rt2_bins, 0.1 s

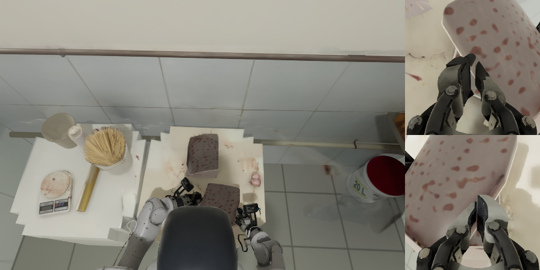R 316 -172 92, 74 46 -49, 27 -87 -42, 0. L 370 10 95, 35 -80 -48, -71 -56 42, 0. Camera 78 -26 1319, 47 3 -88, 4 -100 -1

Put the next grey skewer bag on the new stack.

0 141 131 136 129 130 132 255 138 132 135 128 130 132 255
